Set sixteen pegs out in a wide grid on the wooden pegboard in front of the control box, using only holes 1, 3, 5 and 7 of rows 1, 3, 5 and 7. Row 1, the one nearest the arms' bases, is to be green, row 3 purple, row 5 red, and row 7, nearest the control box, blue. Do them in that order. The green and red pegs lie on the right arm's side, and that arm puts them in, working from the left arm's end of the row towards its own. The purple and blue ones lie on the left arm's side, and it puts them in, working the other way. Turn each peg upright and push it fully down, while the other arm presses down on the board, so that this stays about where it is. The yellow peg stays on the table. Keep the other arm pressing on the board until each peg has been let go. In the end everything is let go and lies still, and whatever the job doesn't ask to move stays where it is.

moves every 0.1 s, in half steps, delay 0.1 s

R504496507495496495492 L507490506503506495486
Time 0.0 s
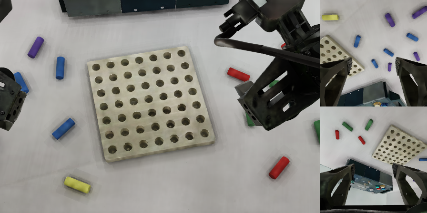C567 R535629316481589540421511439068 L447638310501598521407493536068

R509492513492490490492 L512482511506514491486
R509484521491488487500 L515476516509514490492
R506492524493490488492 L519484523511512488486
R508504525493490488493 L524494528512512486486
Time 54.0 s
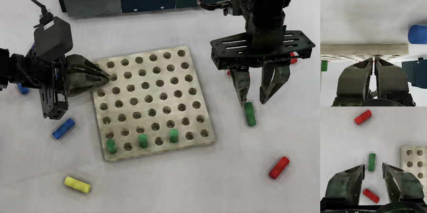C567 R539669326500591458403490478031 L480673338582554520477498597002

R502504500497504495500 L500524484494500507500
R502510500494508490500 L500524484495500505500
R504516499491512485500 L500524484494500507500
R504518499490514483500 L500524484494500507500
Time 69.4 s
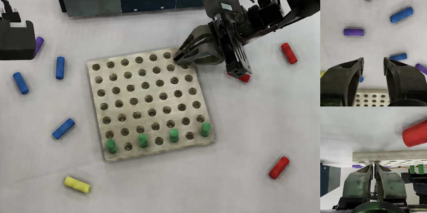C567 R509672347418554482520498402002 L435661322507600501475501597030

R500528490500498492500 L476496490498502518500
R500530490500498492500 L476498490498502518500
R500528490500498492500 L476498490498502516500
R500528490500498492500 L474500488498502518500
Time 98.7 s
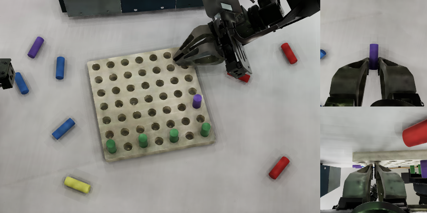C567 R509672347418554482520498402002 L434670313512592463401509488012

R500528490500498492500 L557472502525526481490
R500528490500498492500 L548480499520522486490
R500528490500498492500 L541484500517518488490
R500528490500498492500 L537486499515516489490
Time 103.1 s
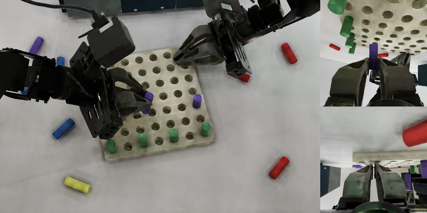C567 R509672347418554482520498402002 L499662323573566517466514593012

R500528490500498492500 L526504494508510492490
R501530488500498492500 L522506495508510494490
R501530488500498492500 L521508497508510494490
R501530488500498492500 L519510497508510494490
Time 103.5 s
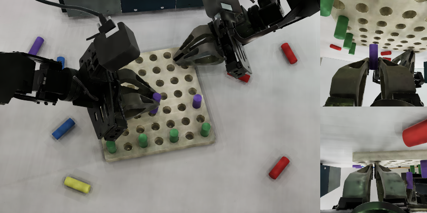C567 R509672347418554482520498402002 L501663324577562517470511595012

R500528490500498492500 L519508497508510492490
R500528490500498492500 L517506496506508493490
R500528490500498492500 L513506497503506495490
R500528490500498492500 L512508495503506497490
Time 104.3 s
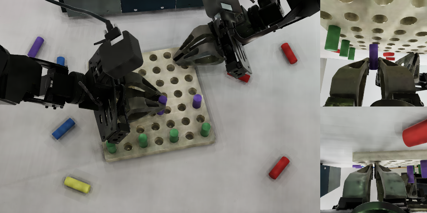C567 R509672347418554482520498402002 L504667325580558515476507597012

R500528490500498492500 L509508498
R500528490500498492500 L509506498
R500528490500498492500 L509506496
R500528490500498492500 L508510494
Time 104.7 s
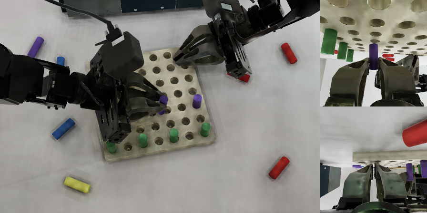C567 R509672347418554482520498402002 L504668325580558515476507597012

R500528490500498492500 L506510493
R500528490500498492500 L504510491
R501530488500498492500 L504508491
R500528490500498492500 L503508488
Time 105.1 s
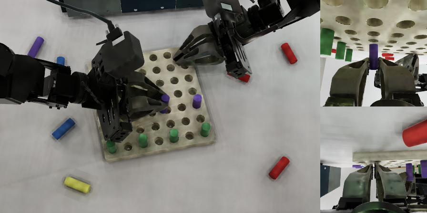C567 R509672347418554482520498402002 L505668326581557516476507597012

R500528490500498492500 L503508488
R500528490500498492500 L502508490
R501530488500498492500 L503508488
R500528490500498492500 L503508488
R500528490500498492500 L502510490
R500528490500498492500 L507508489
R500528490500498492500 L508508492
R500528490500498492500 L507508489
R500528490500498492500 L507508489
R500528490500498492500 L503508495
R500528490500498492500 L502510499
R500528490500498492500 L502510500
R500528490500498492500 L501508504
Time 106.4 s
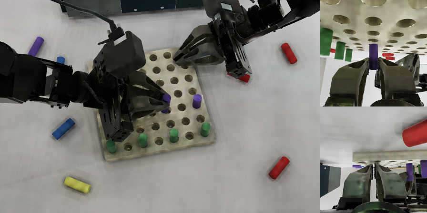C567 R509672347418554482520498402002 L505668326581557515477506597012

R500528490500498492500 L501508504
R500528490500498492500 L503508503
R500528490500498492500 L505508503
R500528490500498492500 L503508503
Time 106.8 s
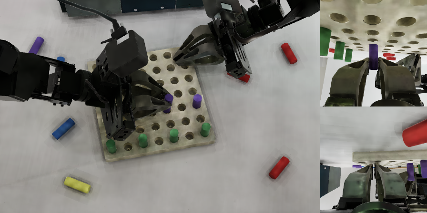C567 R509672347418554482520498402002 L506669326581557514478507597012

R500528490500498492500 L503504503
R500528490500498492500 L503504503
R500528490500498492500 L501504502
R501530488500498492500 L502504500
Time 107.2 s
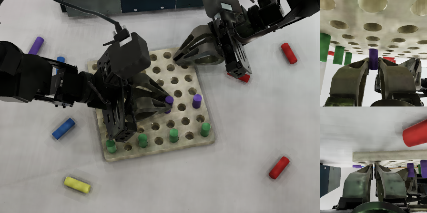C567 R509672347418554482520498402002 L506670326580558514478507597012

R501530488500498492500 L502506500
R501530488500498492500 L500506498
R500528490500498492500 L500508498
R500528490500498492500 L499510496
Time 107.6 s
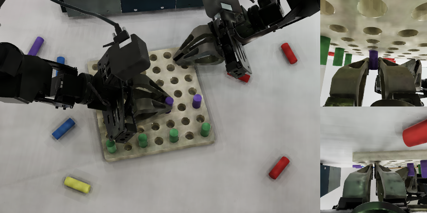C567 R509672347418554482520498402002 L506671326581557514478507597012

R500528490500498492500 L499510496
R500528490500498492500 L499512496
R500528490500498492500 L499510496
R500528490500498492500 L499508496
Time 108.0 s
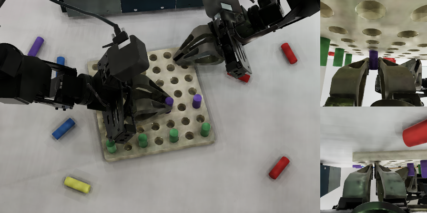C567 R509672347418554482520498402002 L506671326581557514478507597012

R500528490500498492500 L499508498
R500528490500498492500 L499508498
R500528490500498492500 L499508498
R500528490500498492500 L499510498
R500528490500498492500 L499508498
R500528490500498492500 L499508498500498502520
R500528490500498492500 L499508498500498502520
R500528490500498492500 L501508496500498502515
R500528490500498492500 L503500495
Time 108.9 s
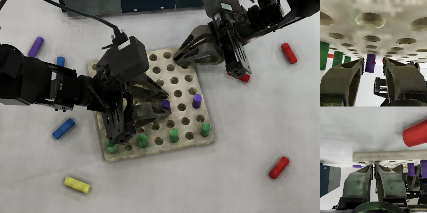C567 R509672347418554482520498402002 L506672326580558515477507597029

R500528490500498492500 L503500495
R500528490500498492500 L501500494
R500528490500498492500 L501500494
R500528490500498492500 L493470496496498501500
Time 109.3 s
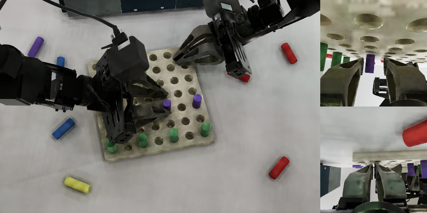C567 R509672347418554482520498402002 L506672327580558516476506597030

R500528490500498492500 L486442499493494504500
R500528490500498492500 L464432512485484511500
R500528490500498492500 L446442520479478518500
R500528490500498492500 L441464523481480518500
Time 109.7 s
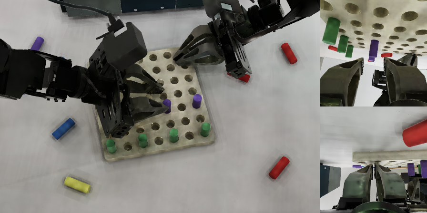C567 R509672347418554482520498402002 L503665326577562515471514595030

R500528490500498492500 L449478523488484514500
R500528490500498492500 L461486517491488510500
R500528490500498492500 L463486518491488510500
R500528490500498492500 L467486519492488508500
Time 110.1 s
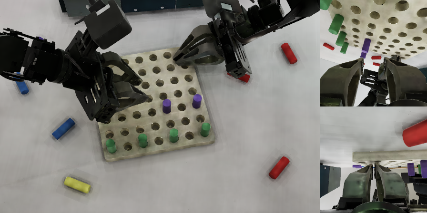C567 R509672347418554482520498402002 L495662328570570514461521589030

R500528490500498492500 L466486522492488508500
R500528490500498492500 L467486525494488509500
R500528490500498492500 L465486526494488509500
R500528490500498492500 L462484528494488509500
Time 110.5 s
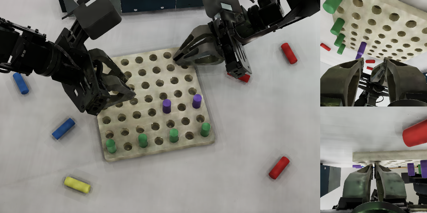C567 R509672347418554482520498402002 L490661328565575513454526585030

R500528490500498492500 L465486526494488509500
R500528490500498492500 L467486527494488509500
R500528490500498492500 L467486527494488509500
R500528490500498492500 L465486526494488509500
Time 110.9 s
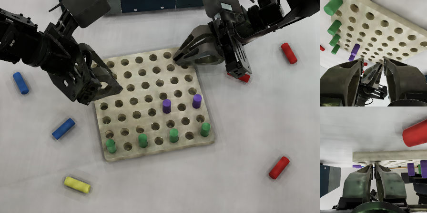C567 R509672347418554482520498402002 L484661330560579511446529579030

R500528490500498492500 L462486528494488509500
R500528490500498492500 L465486526494488507500
R500528490500498492500 L465486526494488507500
R500528490500498492500 L462488528494486509500
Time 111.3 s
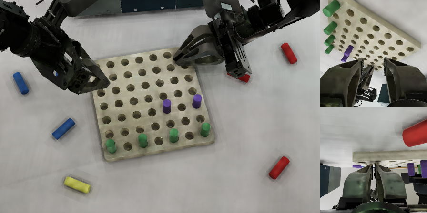C567 R509672347418554482520498402002 L479660332555583509440532573030

R500528490500498492500 L462488528494486509500
R500528490500498492500 L462488530494488509500
R500528490500498492500 L464486528494490509500
R500528490500498492500 L465488526494488509500
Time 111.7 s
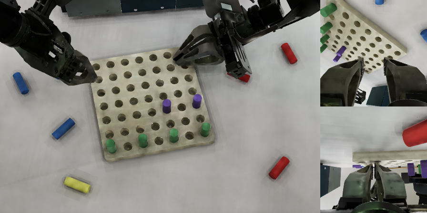C567 R509672347418554482520498402002 L473660334550586507433533567030

R500528490500498492500 L465490526494488509500
R500528490500498492500 L461492525493486511500
R500528490500498492500 L458494527491486510500
R500528490500498492500 L463496524492488508500
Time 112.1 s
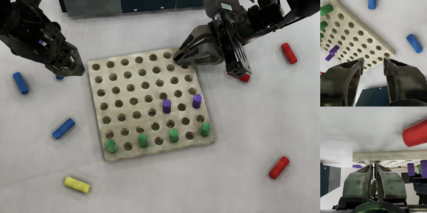C567 R509672347418554482520498402002 L468659336545589504427534560030

R500528490500498492500 L463498524492488508500
R500528490500498492500 L463498526492488508500
R500528490500498492500 L461498525491486510500
R500528490500498492500 L458498527491486510500
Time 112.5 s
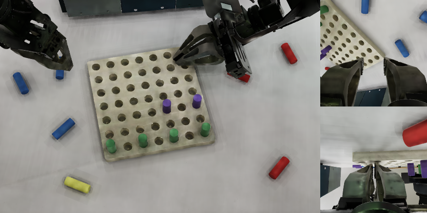C567 R509672347418554482520498402002 L463659338540592500422534552030

R500528490500498492500 L463496524494488509500
R500528490500498492500 L461496525494488509500
R500528490500498492500 L461498525491486510500
R501530488500498492500 L459498525491486510500
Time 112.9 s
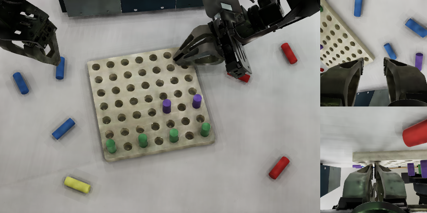C567 R509672347418554482520498402002 L457659339535593496417533545030

R500528490500498492500 L459498525491486510500
R500528490500498492500 L463498524494488509500
R500528490500498492500 L461498523492488508500
R500528490500498492500 L461498525491486510500
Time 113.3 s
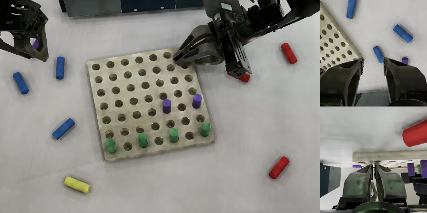C567 R509672347418554482520498402002 L452660341531595491413532537030

R500528490500498492500 L459500525491486510500
R500528490500498492500 L459498525493486511500
R500528490500498492500 L461498525494488509500
R500528490500498492500 L461498523494488509500
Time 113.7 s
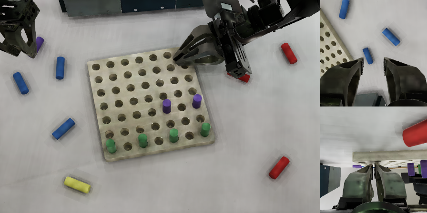C567 R509672347418554482520498402002 L447661343526595486409529528030

R500528490500498492500 L459500523491486510500
R501530488500498492500 L459500525491486510500
R500528490500498492500 L457500524491486510500
R500528490500498492500 L459498525494486509500
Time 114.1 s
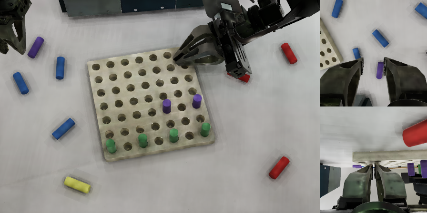C567 R509672347418554482520498402002 L441662345522595480406526520030

R500528490500498492500 L459498523493486511500
R500528490500498492500 L459500525493486511500
R500528490500498492500 L459500525493486511500
R500528490500498492500 L457502524493486511500
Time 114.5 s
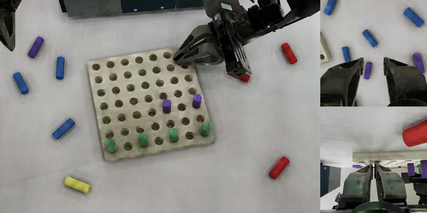C567 R509672347418554482520498402002 L436663346519595475403522512030

R501530488500498492500 L459500523493486511500
R500528490500498492500 L462500522493486511500
R501530488500498492500 L462502522493486511500
R500528490500498492500 L462502522494488509500
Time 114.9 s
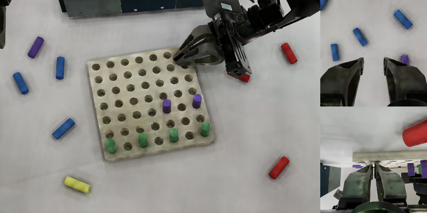C567 R509672347418554482520498402002 L431664348515594469402518504030

R500528490500498492500 L464500522496488509500
R500528490500498492500 L464500520496488509500
R500528490500498492500 L469498519496490507500
R500528490500498492500 L473500518498490508500
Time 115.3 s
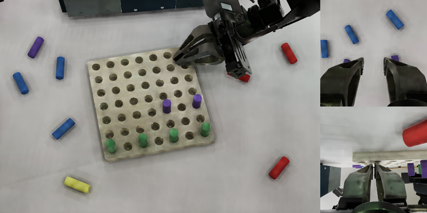C567 R509672347418554482520498402002 L427666349513592464401514498030

R500528490500498492500 L473500518498490508500
R500528490500498492500 L475498519499492506500
R500528490500498492500 L475498517499492506500
R500528490500498492500 L475498517501492506500
